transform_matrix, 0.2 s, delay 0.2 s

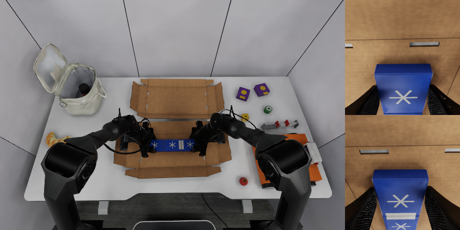R 331 -75 22, -1 36 -93, -100 -2 0, 52. L 330 96 21, 2 -36 -93, 100 3 1, 52. Camera 10 19 856, 49 -1 -87, -1 -100 0
right matrix: 0.015 -1.000 -0.005 0.331 -0.935 -0.016 0.356 -0.075 -0.356 0.000 -0.935 0.022; gripper: 0.052
left matrix: -0.026 0.999 0.021 0.330 0.933 0.032 -0.360 0.096 -0.360 0.010 -0.933 0.021; gripper: 0.052

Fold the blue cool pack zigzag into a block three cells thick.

right matrix: 0.015 -1.000 -0.004 0.330 -0.934 -0.015 0.356 -0.072 -0.356 -0.001 -0.934 0.025; gripper: 0.040
left matrix: -0.025 0.999 0.021 0.330 0.933 0.031 -0.360 0.098 -0.360 0.011 -0.933 0.043; gripper: 0.040
